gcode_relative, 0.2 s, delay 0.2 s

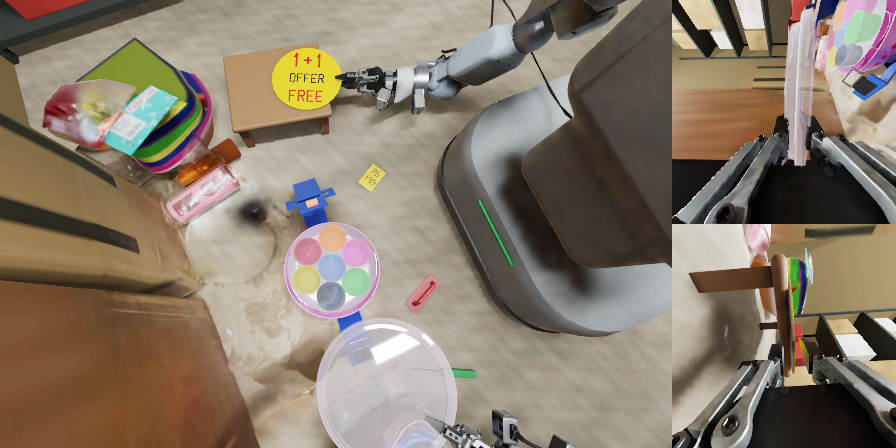R 181 -556 130, 91 -42 0, 0 0 100, 24. L 349 247 308, 60 -80 0, 0 0 -100, 15. Camera 418 -16 937, -8 -19 -98, -92 39 0

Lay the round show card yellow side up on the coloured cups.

T1 G91 G1 X2.1 Y-0.6 Z-0.5 A0.0 B0.0 C0.0 S0.0
T2 G91 G1 X0.0 Y0.0 Z0.0 A0.0 B0.0 C0.0 S0.0
